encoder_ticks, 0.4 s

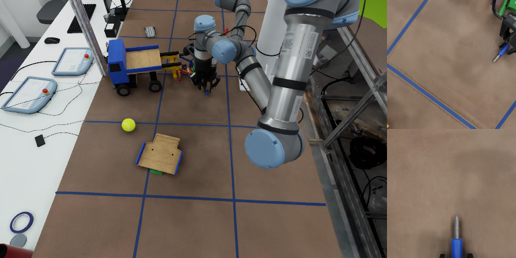R joints 17 -36 72 -69 104 -3, 328 142 17, 2 25 -97, 100 -9 0, 29. L joints -44 -101 -133 -73 -120 -3, 366 335 241, 0 0 -100, -81 -59 0, 32. Camera 379 1118 998, 2 -57 -82, -100 -3 0
2238,1644,2873,1263,3232,2010,29,1547,896,538,1213,680,2013,32

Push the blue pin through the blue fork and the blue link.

2239,1644,2872,1263,3234,2004,0,1547,896,538,1213,680,2013,32
